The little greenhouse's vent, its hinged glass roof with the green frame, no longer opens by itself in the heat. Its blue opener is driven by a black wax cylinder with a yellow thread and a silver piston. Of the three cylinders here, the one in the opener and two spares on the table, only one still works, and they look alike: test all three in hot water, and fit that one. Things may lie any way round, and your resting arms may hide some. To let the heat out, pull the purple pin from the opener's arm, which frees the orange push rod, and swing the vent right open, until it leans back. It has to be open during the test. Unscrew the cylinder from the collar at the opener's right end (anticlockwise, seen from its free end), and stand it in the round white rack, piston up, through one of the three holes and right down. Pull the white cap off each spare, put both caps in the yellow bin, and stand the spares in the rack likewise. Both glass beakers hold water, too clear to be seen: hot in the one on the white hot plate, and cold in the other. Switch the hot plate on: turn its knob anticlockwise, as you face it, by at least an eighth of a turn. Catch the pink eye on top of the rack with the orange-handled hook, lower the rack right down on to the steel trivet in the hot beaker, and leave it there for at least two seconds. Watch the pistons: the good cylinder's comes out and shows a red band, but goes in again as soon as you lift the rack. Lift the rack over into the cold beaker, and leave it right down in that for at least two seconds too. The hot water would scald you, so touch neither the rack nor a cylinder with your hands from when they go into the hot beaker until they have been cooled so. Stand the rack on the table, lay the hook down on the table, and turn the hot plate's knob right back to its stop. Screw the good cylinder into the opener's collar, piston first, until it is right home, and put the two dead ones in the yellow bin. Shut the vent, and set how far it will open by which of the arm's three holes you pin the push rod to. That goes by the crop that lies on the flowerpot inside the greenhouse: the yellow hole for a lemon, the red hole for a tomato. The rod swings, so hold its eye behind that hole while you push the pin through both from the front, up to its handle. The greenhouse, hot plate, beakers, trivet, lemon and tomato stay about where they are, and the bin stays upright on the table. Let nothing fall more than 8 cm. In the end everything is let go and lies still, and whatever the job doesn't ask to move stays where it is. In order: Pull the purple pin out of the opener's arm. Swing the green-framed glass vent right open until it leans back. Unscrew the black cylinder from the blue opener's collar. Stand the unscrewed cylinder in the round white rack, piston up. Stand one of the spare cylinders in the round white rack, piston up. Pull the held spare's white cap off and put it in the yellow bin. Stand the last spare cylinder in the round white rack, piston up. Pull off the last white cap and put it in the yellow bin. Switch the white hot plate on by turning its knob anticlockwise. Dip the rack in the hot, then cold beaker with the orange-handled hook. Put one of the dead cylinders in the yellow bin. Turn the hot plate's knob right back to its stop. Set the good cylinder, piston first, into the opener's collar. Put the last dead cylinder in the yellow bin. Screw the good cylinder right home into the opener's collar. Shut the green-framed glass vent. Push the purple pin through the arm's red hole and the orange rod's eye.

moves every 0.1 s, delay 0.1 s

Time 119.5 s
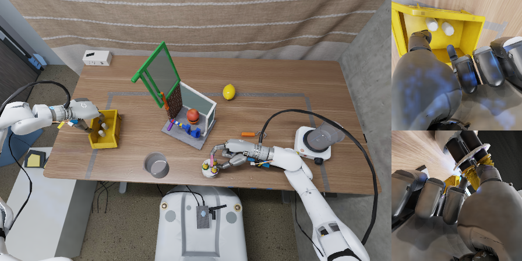C565 R518691305426550454552498415025e594649235 L387689345470595503547512587035e383610247

hold
hold
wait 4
R506495504 L488491499499496502500
R512491508 L476483499498493505500
R515491510 L468478501498491506500
